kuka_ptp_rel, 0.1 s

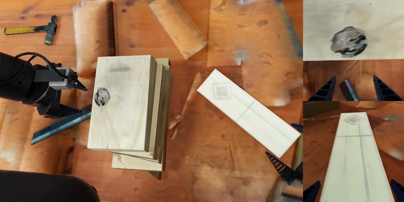R joints -22 -77 84 -63 -35 -67 -68, 292 -363 11, 61 72 -33, 76 -65 -1, 103. L joints -88 85 -75 -115 -62 -58 -46, 340 130 218, 1 -51 -86, -100 -1 0, 56. Camera 145 -209 891, 27 23 -94, 7 -97 -22

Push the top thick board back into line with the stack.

R: PTP_REL {A1 0.20, A2 -3.12, A3 -0.15, A4 -3.48, A5 -0.36, A6 0.37, A7 -0.30}
R: GRIP(103.4)
L: PTP_REL {A1 -0.21, A2 -0.82, A3 -0.16, A4 -0.20, A5 -0.66, A6 0.41, A7 -1.10}
L: GRIP(55.1)
